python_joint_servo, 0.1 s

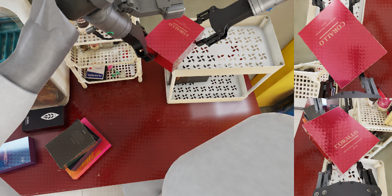R joints 35 72 -15 -105 37 36 74, 407 -209 408, 26 74 -62, 96 -25 10, 53. L joints -107 22 87 -84 -43 46 -67, 428 -65 409, 4 -48 -87, -96 21 -16, 54. Camera 124 89 882, 34 -17 -93, -44 -90 0
right.servo_j([0.616, 1.257, -0.270, -1.834, 0.642, 0.636, 1.296])
right.gripper.move(0.053)
left.servo_j([-1.862, 0.391, 1.517, -1.467, -0.751, 0.804, -1.167])
left.gripper.move(0.054)

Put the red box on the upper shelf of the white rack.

right.servo_j([0.336, 1.533, -0.148, -1.798, 0.883, 0.427, 1.200])
right.gripper.move(0.052)
left.servo_j([-1.884, 0.200, 1.554, -1.298, -0.794, 0.736, -1.154])
left.gripper.move(0.052)
